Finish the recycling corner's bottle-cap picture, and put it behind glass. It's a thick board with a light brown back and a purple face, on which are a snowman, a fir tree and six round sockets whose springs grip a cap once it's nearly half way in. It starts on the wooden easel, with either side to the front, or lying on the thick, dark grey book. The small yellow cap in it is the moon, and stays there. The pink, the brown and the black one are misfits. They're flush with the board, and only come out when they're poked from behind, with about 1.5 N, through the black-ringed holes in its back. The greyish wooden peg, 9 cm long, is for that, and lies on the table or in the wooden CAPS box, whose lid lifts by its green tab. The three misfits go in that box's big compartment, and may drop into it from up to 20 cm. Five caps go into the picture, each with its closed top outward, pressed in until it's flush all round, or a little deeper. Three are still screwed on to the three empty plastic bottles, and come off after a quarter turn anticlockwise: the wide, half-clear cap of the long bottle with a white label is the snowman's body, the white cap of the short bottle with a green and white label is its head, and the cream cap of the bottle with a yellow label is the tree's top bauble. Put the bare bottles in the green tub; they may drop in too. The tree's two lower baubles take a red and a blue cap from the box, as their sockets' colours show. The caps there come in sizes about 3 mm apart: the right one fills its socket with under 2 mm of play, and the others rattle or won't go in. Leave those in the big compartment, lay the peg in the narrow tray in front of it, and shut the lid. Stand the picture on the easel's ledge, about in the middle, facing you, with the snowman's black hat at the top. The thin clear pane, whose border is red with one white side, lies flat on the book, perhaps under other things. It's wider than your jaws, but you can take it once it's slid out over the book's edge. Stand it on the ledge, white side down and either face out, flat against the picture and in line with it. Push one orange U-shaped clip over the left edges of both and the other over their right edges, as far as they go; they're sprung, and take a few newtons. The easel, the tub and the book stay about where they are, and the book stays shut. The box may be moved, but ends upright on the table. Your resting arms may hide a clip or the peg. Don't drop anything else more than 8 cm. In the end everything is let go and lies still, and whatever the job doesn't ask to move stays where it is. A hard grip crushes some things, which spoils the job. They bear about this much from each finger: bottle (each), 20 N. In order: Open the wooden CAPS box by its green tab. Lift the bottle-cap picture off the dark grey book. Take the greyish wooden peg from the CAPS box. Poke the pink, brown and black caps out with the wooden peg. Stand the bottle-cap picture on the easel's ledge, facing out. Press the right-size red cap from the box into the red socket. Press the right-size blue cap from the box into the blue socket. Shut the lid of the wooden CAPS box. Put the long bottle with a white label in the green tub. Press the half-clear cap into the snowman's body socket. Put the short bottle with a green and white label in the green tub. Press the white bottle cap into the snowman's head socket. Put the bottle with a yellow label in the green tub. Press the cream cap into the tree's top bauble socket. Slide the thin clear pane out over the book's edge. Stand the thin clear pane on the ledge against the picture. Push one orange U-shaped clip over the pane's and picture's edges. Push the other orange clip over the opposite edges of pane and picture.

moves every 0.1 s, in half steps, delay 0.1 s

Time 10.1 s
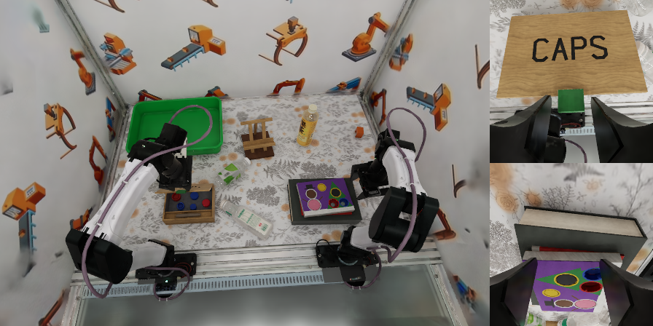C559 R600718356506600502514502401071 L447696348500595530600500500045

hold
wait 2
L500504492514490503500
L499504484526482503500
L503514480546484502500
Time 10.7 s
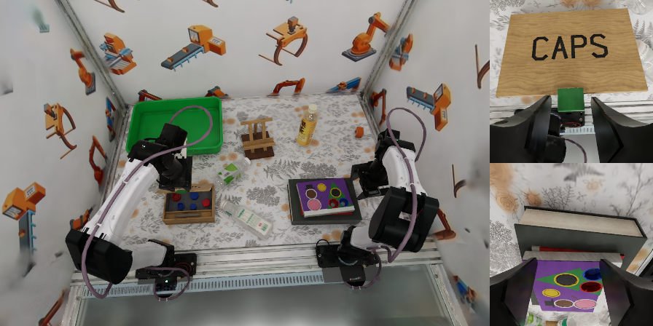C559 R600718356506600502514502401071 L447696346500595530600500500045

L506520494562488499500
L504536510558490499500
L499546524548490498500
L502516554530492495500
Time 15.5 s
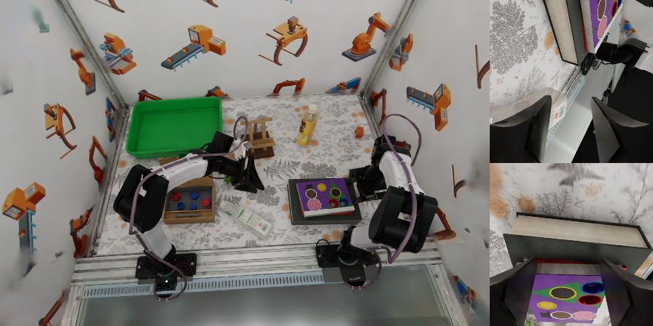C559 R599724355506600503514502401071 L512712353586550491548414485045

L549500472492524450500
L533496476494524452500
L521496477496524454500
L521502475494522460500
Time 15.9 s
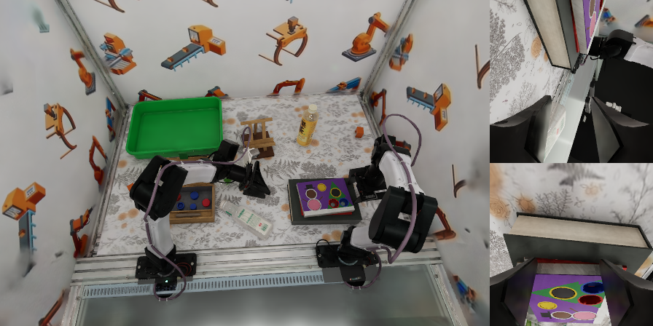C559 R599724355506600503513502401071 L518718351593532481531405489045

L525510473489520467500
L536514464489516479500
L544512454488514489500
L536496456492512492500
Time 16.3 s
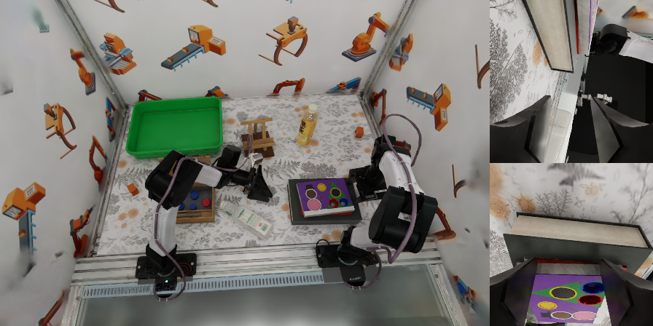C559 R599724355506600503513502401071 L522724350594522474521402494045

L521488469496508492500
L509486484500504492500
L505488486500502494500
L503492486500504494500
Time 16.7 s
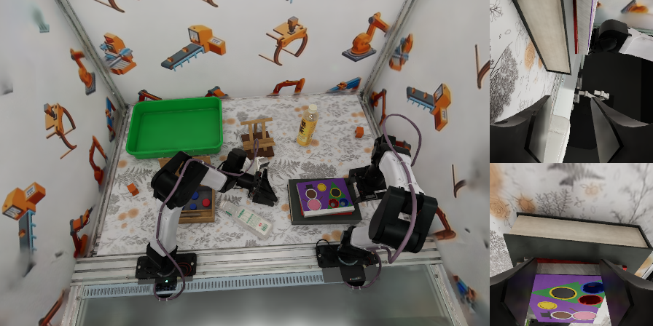C559 R599724355506600503513502401071 L525724347594520471520402496045

L501492486500504494500
L501494486
L501494486
L502494490
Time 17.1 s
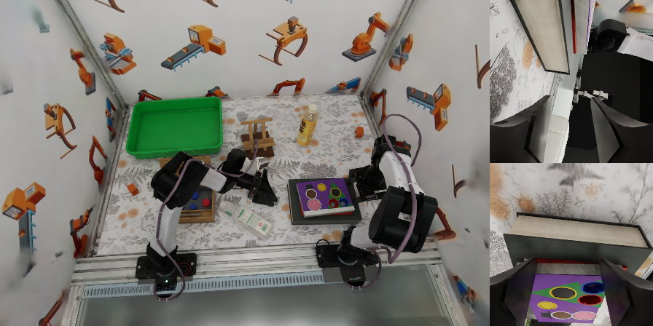C559 R599724355506600503513502401071 L525724347594519471518402496045

L502496494
L500498498
hold
hold
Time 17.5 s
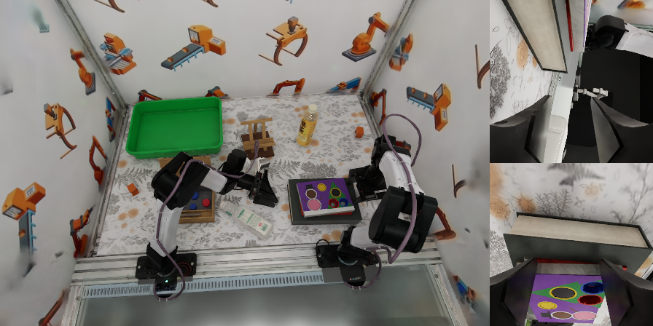C559 R599724355506600503513502401071 L526723346594517469517401495045

hold
R494500498498502500500
R486500497
R478500495
R472500493
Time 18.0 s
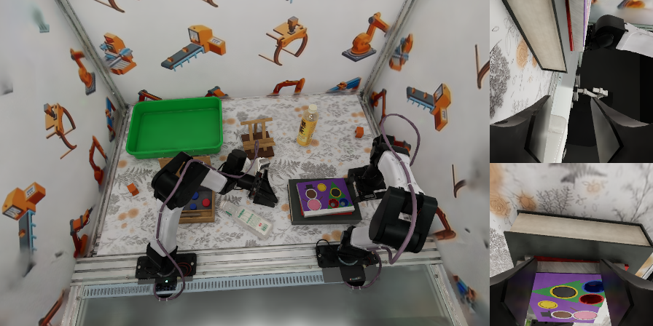C559 R598724355506600503514502401071 L526723345594517469517401495045

R470500491
R466500488
R467502486496504502500
R465502484494504502500
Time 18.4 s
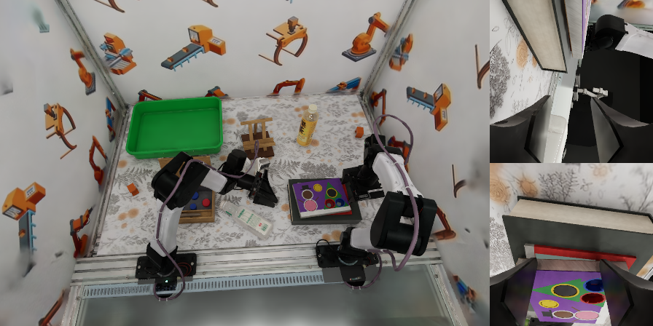C559 R593724355507600505515504401071 L526723345594517469517401495045

R465502484494506502500
R465502482494506502500
R467502480494506502500
R469500481492506502500
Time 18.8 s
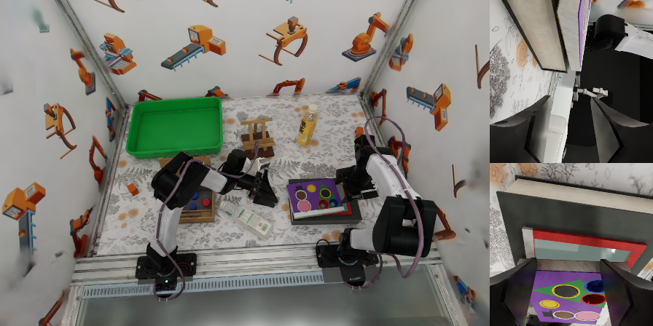C559 R588724355507600506515504401071 L526723345594517469517401495045

R479500481492506502500
R483502483492506502500
R483502483492506502500
R481502483492504502500
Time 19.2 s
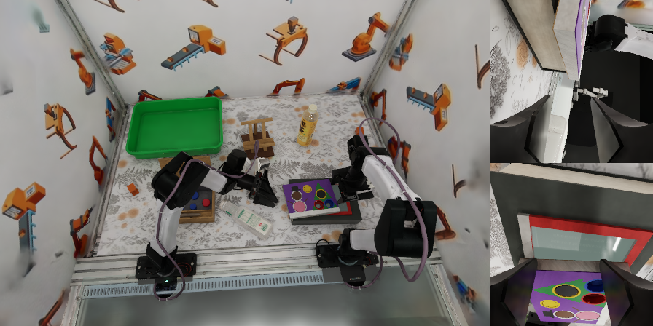C559 R584724355507600505514504401071 L526723345594517469517401495045

R485500481492504502500
R485500481492504502500
R485502481494504502500
R485502481494502502500
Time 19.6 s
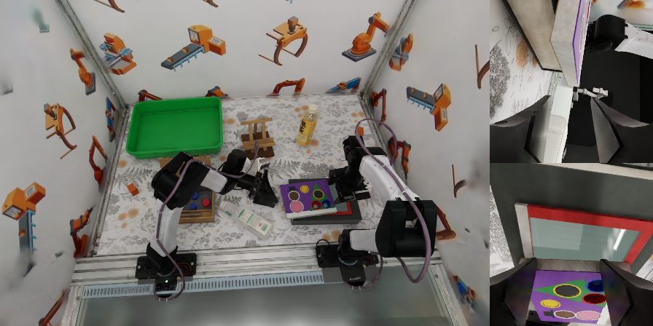C559 R581724355507600505514504401071 L526723345594517469517401495045

R491502484492504502500
R495500486492504502500
R497500486492502502500
R497500486492502502500
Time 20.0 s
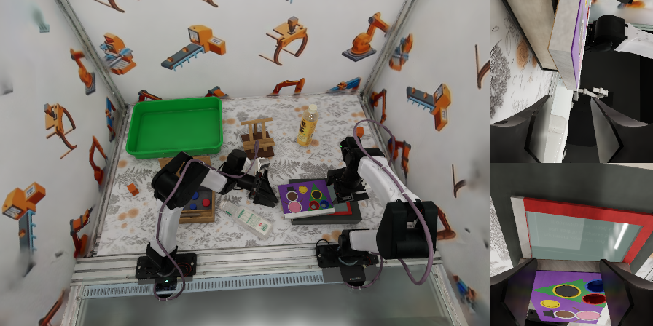C559 R580724354507600505513505401071 L525723345594517469516401495045

R499500486492502502500
R499500486492502502500
R499500488494500502500
R498500494
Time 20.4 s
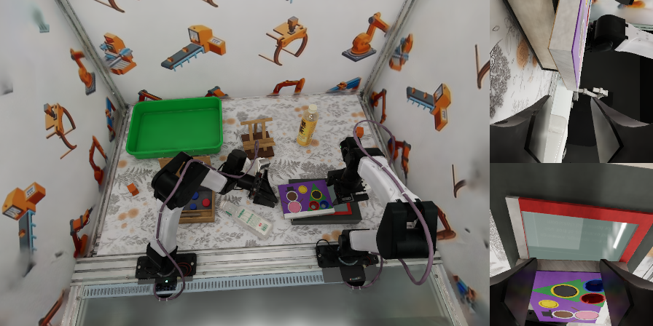C559 R580724353507600504513503401071 L525723345594517469517402495045

hold
hold
hold
hold
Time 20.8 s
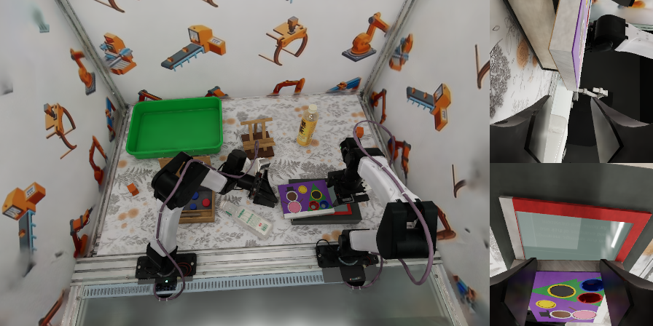C559 R580724352507600502513501401071 L525723345594517469517402495045

hold
R504490500 L508500496
R512480499498500500500 L516500493502498498500
R516472501 L525502489
R518466503 L531502489
R518466499 L542504492
R516466497 L550506492
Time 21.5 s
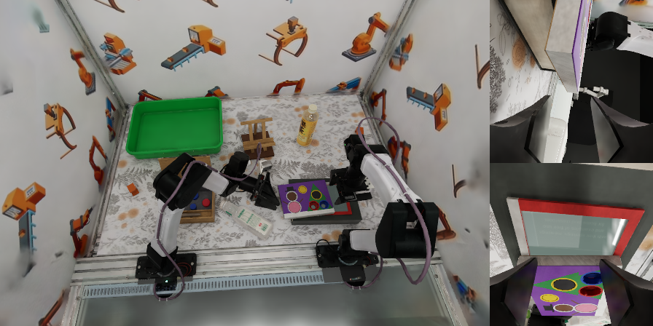C559 R582720353506600502511501401071 L528724343593517468517402495045

R512476497 L542502500502494498500
R512474497 L542496502504496496500
R512472497 L542490508504494494500
R512474501 L537488512504496494500
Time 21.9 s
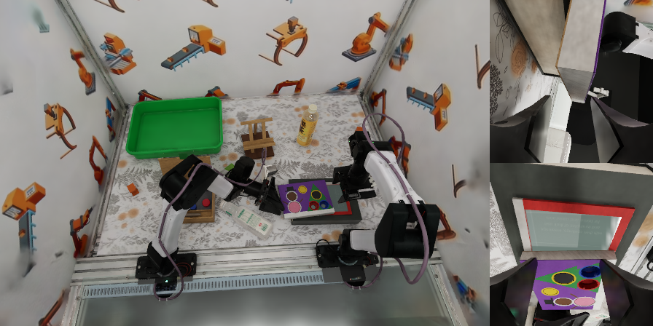C559 R584717352506600501511500401071 L531727339592519467519402497045

R510474500 L531486513506496492500
R510476498 L525482517506496492500
R512476499 L523482519506494492500
R512478501 L521482519506494492500
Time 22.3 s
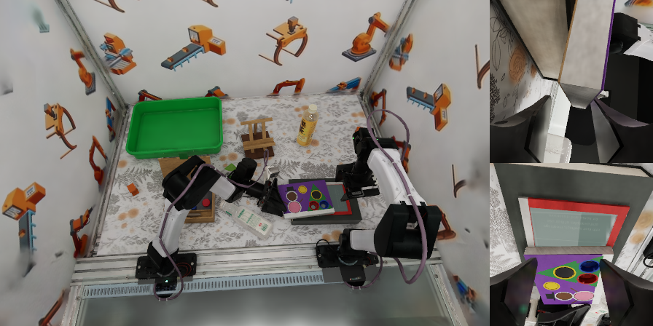C559 R585713353506600501511500401071 L533727339592519467519402498045

R510478500 L521482517506496492500
R510478502502496500500 L517486513506496494500
R510480504 L512492509504498496500
R508486502 L506496504
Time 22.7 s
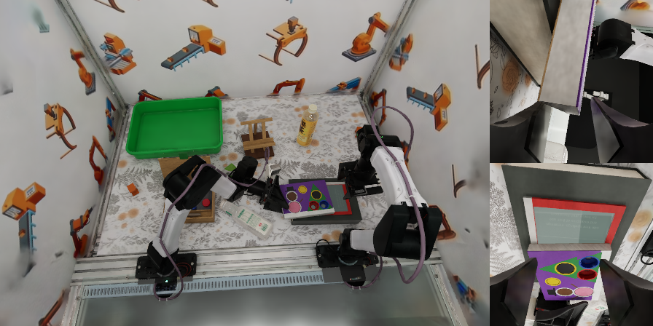C559 R586710353506600501511501401071 L535725340593517469517402496045

R506492502 L502500502
R504496500
R504496502
R504496502
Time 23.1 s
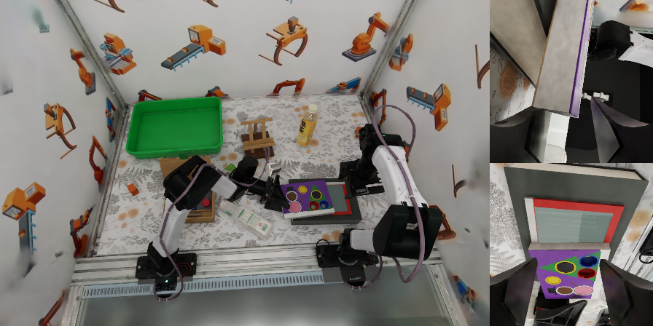C559 R587709353506600501511500401071 L536725341594517469516401495045

R504496502
R504496502
R502498502
hold
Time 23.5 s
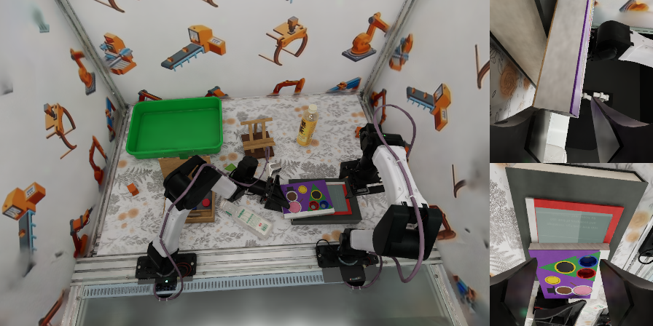C559 R587709353506600501512501401071 L536725341594517469516401495045

hold
L500500498500500500460
L500500500500500500460
L500500498500500500476
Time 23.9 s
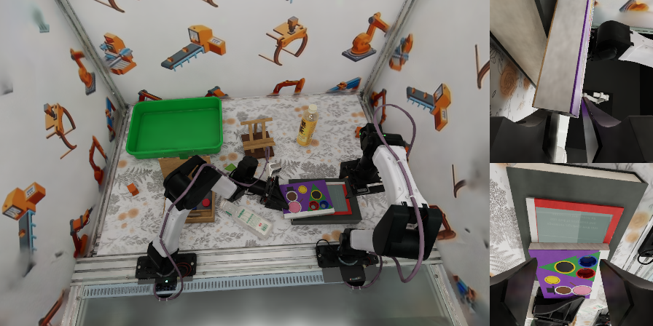C559 R587709353506600502513501401071 L536725341594516469516401495022

L498506500500498502481
L498506500500498502482
L498506500500498502482
L498506500
L498504498
L498504498
L498504498
L498504498
L498504498
L498504498
L498504498
L498504498
L498504498
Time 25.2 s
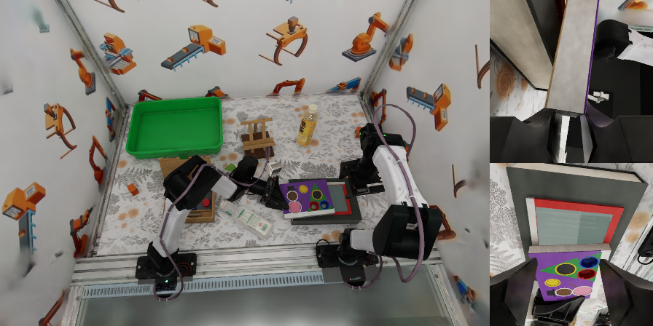C559 R587709353506600502513501401071 L536724341594516469515401495019

L498504498
L498504498
L498504498
L496486498496500506490
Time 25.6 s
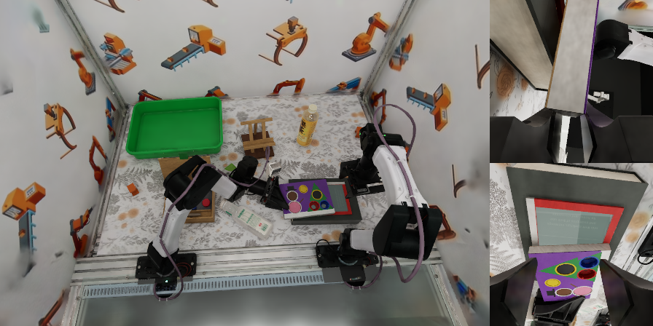C559 R587709353506600502513501401071 L536724341594516469515401494019

L496468496492500508490
L494448500498500504490
L492432504504500498490
L484432507529502487490
L475434511551504478490
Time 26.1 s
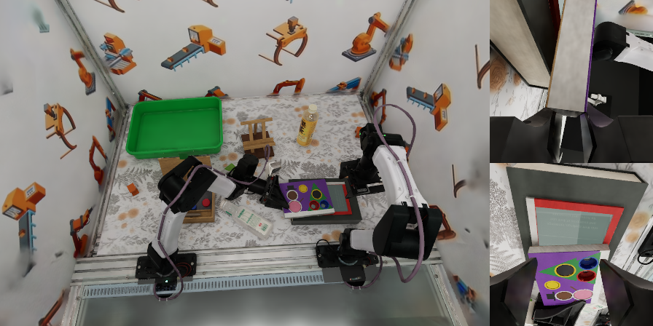C559 R587709353506600502513501401071 L536721340594519471519402496019

L463440512571506475490
L455444516581506472490
R482498507512474507472 L447442524591506470490
R465496514523450513472 L445434527602506467490
